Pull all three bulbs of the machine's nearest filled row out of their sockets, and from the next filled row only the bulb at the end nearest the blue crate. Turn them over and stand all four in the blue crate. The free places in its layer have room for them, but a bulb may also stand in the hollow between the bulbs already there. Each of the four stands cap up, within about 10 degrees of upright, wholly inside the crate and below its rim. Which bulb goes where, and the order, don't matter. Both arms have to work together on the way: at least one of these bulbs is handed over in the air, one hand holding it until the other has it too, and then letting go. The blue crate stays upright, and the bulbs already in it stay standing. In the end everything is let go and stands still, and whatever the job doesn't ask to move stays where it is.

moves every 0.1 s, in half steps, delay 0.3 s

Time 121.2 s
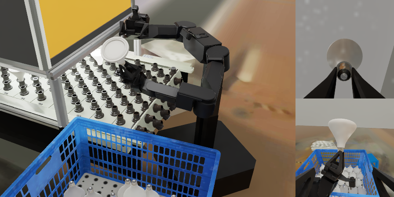C534 R479646595472510405404499528098e473676706 L471661556452418468455554428025e567696540

R502514524503500499500 L503528433522488493500
R503518527 L503532429527490491500
R502514524501502498500 L504530437521490490500
R500516523 L511532434522488493500
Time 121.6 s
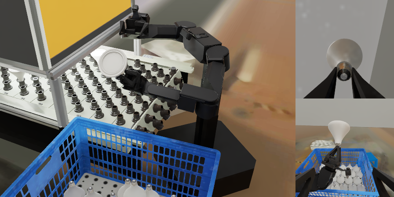C534 R479647598471511405404500529098e472676708 L470666544449428453463568437025e569697540

R503518520503502499500 L511538429528488493500
R499516521 L509534441522488493500
R497516520504502501500 L513536436524488494500
R496520522504502499500 L516540433528488493500
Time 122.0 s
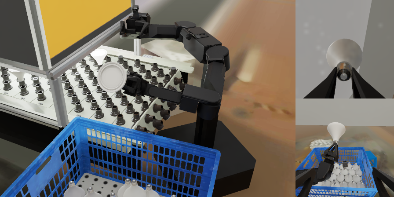C534 R479649602469512406405501531098e472677711 L471671533447441439470580449025e572698539

R495518519 L517534442520488492500e514496497
R496520518503504499500 L519538441522488493500e514496497
R495524519504504499500 L518548439528488493500
R500520517 L516536450519490494500
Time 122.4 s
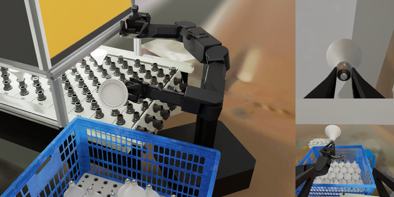C534 R478650605468513406406501533098e471677714 L473678523448456427477590463025e574699538

R495520519504502499500 L520538450521488495500
R493526519505504498500 L527548444530486494500
R494524515 L522540453521488495500
R494526515504504499500 L526540452523488496500
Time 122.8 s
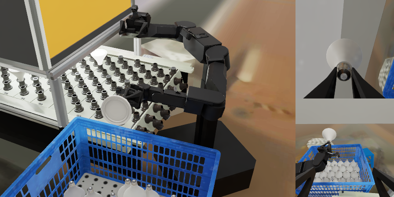C534 R478651608466514407406501535098e471678716 L475685515450472418482596478025e576698538

R494526517506504500500e499498521 L529550449532488495500
R496522516 L526536458520488497500
R494520517504504499500 L531540456520486497500
R496518518504504499500 L530552458531488496500
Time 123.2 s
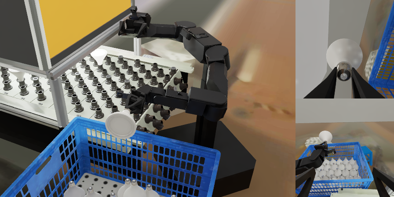C534 R476653610463516408407502537098e471678718 L478693508453491412487599497025e579699537

R494520521504504499500 L539564452538486495500
R492522523504506499500 L546562451536484494500
R492522523506506500500 L546558457536484496500
R495526519506504500500 L543558463537484497500
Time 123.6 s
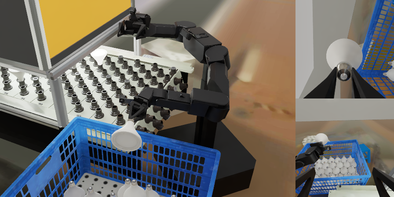C534 R474656613461519410408502540098e471678721 L483702502458511410489598517025e581700537

R492522521506506500500 L543558469537484497500
R492522521506506500500 L544556473537484499500
R492522521506504500500 L544556478537484499500
R492520523504504501500 L544556480537484499500e520494499
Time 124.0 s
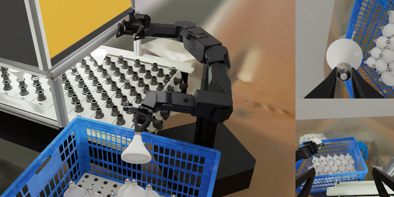C534 R472659616458522412410503544098e471678723 L489714497466537414490590543025e585700537

R490520522504506499500 L542552485536486500500e520490499
R491524520506506500500 L543550486533486497500
R493524519506506500500 L541542492534484500500
R490524522506506500500 L537546497536486500500
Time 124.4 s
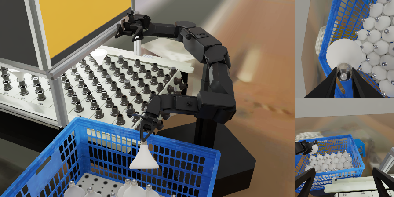C534 R470661620454524414412503548098e471678726 L496724496471561426486574566025e589701536

R491522520506506500500 L536540500537486503500
R490520522504506499500 L539540499537484503500
R492520521504504499500 L535534502537484505500e522488499
R492520521506504500500 L533530503535486504500e520484499
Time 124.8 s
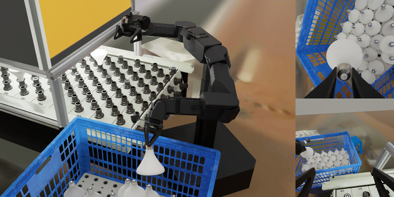C534 R468665622451528417414502551098e471678728 L501732499475578443481554582025e592700536

R494520515504504499500 L529520491516490497500
R497518514504504501500 L521514495517490500500
R497516514504502501500 L515514506522490504500
R494518515504504499500 L518516502522490504500
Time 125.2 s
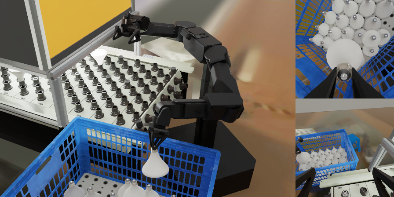C534 R466667625449530420416502555098e471678731 L507738502475589463473531591025e596699536

R496514511 L518510492512492502500e511486500
R501514509 L518514492511492500500e508484501
R500512511504500501500 L518514498513492498500
R497516514504502501500 L515512499516492502500
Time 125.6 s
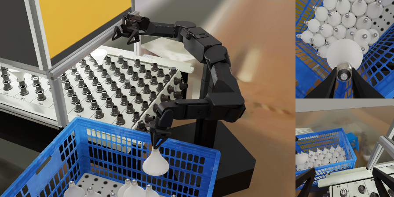C534 R464669627447532422418502557098e472678732 L508739505473593475469517594025e597698536

R495516513504504501500 L515512499516492502500
R498514510 L517512494513492500500
R502512507 L514508490506494500500
R502508507 L510508489503494499500e502490501
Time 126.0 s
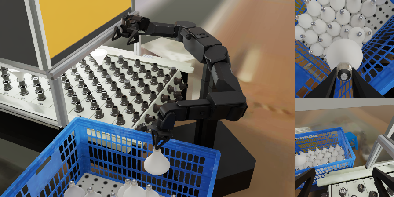C534 R464670628446532423418502558098e472678732 L509741507472595484467506594025e599697536

R502508507 L508508490e500492500
R502508507 L510508489
R502508505 L509506488
R501506503 L505502491
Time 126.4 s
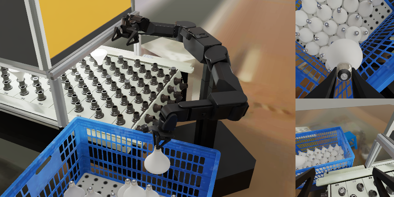C534 R463670629445533423419501558098e472678733 L510741507471595488465501594025e600696536

R499504502 L505502493
L503502497
L501504496
L501504498
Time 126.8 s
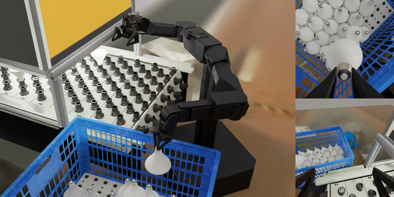C534 R464671629445533423419500558098e472678733 L511741506472595488464501593025e600696536

hold
hold
hold
L497510501499502497500e496500501
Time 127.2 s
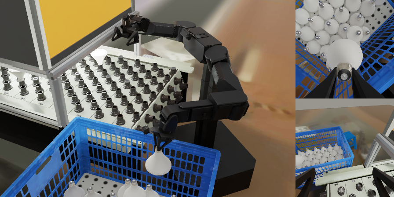C534 R463671629445533423419500559098e472678734 L511741506472595487464502593025e600696536

L491534501499506497500e487500500
L482568502499512497500e475502499
L482596502501514496500e464502500
L478614507503518497500e451504499
L484624509504520495500e442506500
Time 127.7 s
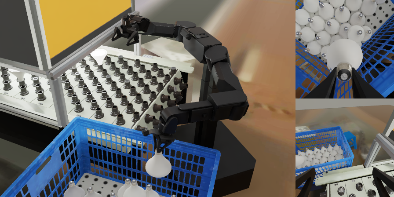C534 R463671629445533423419500559098e472678734 L511746505472595486466504594025e599696536

L495624507504518495500e442506502
L507616498503514499500e443504505
L514602497503514499500e445504505
L520584492501512498500e449506507
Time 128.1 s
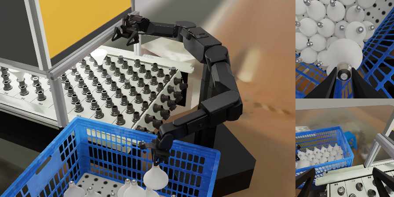C534 R463671629445533423419500559098e472678734 L508769506471595491480504598025e591696536

L516562491500508500500e455504507
L512542491500506500500e466502507
L503520492e477502504
L493504495e487500502
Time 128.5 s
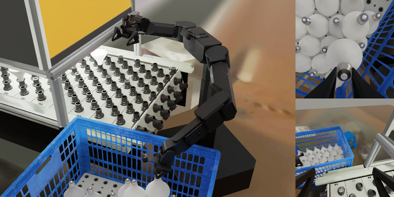C534 R463671629445533423419500559098e472678734 L512789506470595495491502600025e582698537

L487496502
L485494505
L485494507
L485494507
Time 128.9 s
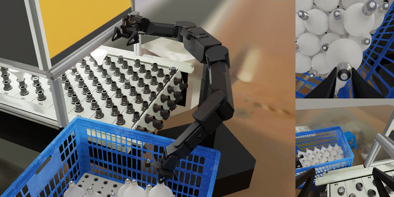C534 R463671629445533423419500559098e472678734 L515794504471596495493503600025e578698537

L486496508
L490496505
L494498504
hold
hold
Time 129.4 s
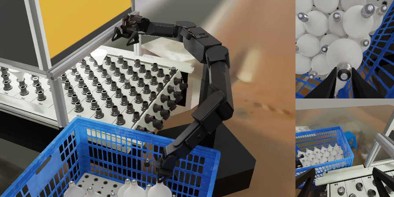C534 R463671629445533423419500559098e472678734 L513793505470595496493502600025e578698537

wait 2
L496498505
L492494510
L493504508
L494516511
L501530509
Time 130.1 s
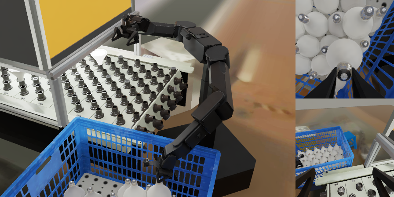C534 R463671629445533423419500559098e472678734 L513793505470595495492502600025e578698538

L505532504
L514532497
L514526492
L509524493
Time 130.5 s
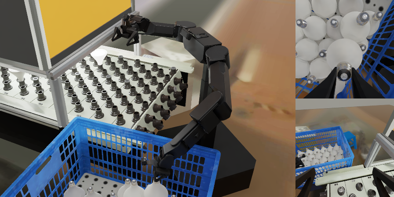C534 R463671629445533423419500559098e472678734 L510794507468595496493502600025e576699538

L510524495
L510524497
L510522495
L510518495
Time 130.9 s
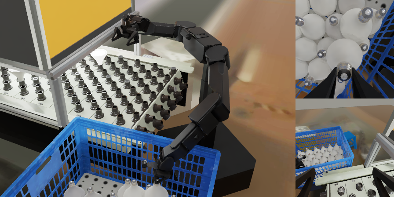C534 R463671629445533423419500559098e472678734 L510797507469595496493502600025e574701538

L510512495
L510508495
L510508495
L510508497
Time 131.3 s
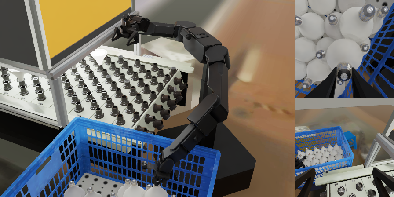C534 R463671629445533423419500559098e472678734 L510800507469595496493502600025e573702539

L510506497
L504504499
L503502499
L503500497
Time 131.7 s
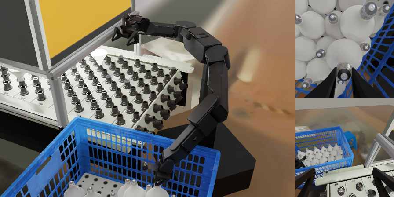C534 R463671629445533423419500559098e472678734 L511800506469595496493502600025e573703539

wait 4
L504500501
L508500503
L504506506
L504512508
L504518506
L502520507
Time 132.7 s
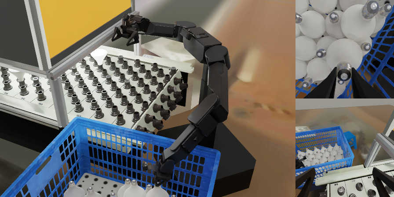C534 R463671629445533423419500559098e472678734 L511801506469595496492502600025e573703539

L503516499
L497516503
L495518507
L498518506
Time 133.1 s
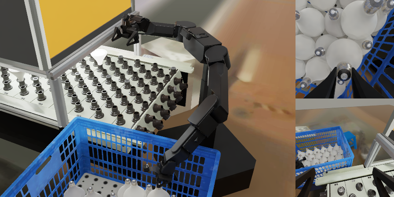C534 R463671629445533423419500559098e472678734 L513803506470595496492502600025e573704539

L499518504
L499518502
L501514503
L501510504
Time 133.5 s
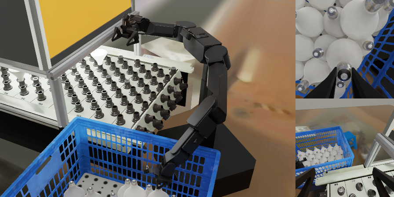C534 R463671629445533423419500559098e472678734 L512806506469595496492502600025e571706540

L502508505
L502508505
L502508505
L502508505
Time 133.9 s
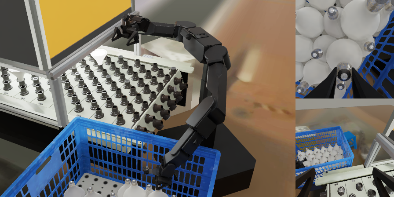C534 R463671629445533423419500559098e472678734 L512807506469595496492502600025e570707540

L502506505
L502506507
L500506506
L500504506
L501504504
L501504504
L501502504
L501502504
hold
L499502502500502500526
L499502502500502500526
L498498499500500500519
L495488492
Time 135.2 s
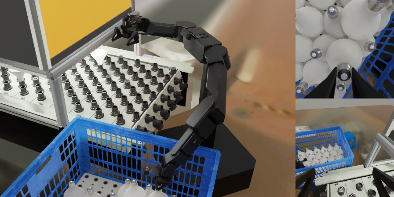C534 R463671629445533423419500559098e472678734 L512808506469595496492502600028e570707540

L495488490
L498490493
L498492493
L493446495
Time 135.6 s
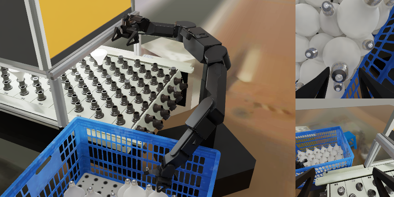C534 R463671629445533423419500559098e472678734 L513809508470595497494501600049e570707540

L491400497499496504500
L479364499500490513500
L479372510502486513500
L466380522503484516500
L457376525502484518500
L458372521502482518540
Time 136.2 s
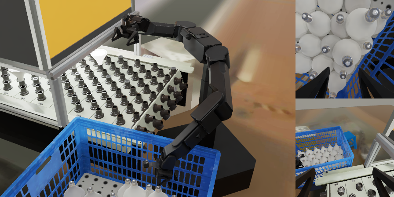C534 R463671629445533423419500559098e472678734 L512791503470595492486504599049e578697538

L462372516502480518540
L463372514500482517528
L463372514500482517508
L475418516502490513500
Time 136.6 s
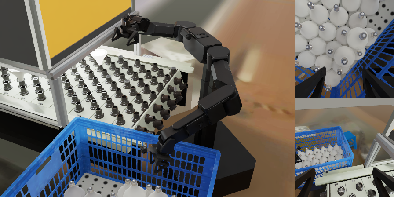C534 R463671629445533423419500559098e472678734 L506768504463592485470503595072e588688536

L486466514501500509500
L501500509
L507506505
L507506505
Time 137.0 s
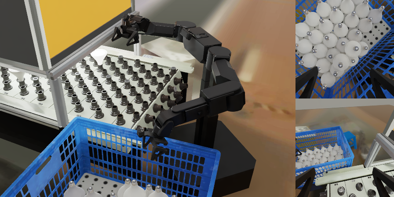C534 R463671629445533423419500559098e472678734 L500748505457588480460501591088e592683537

L506506507
L505506504
L501502503
hold
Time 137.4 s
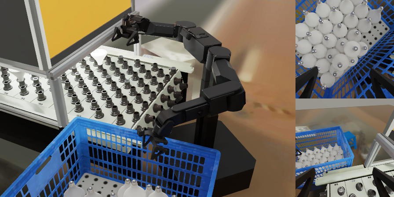C534 R463671629445533423419500559098e472678734 L500748505457588480460501592088e593683537

hold
hold
hold
hold
